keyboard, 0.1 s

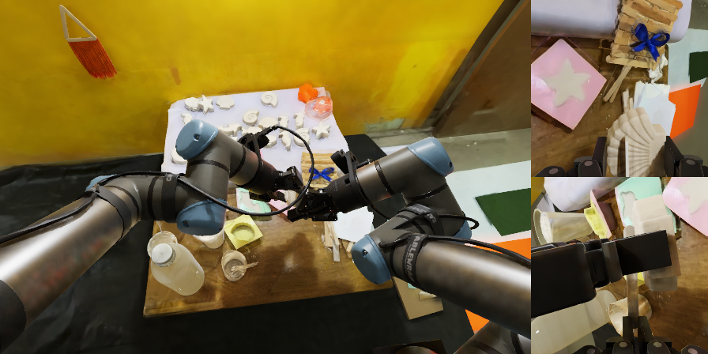R 66 578 246, -76 64 -8, 65 75 -14, 8. L 69 598 312, 64 77 7, 76 -64 8, 47. Camera 732, 0 85 52, 100 0 0

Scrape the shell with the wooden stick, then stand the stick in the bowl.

R> s3 L> x39
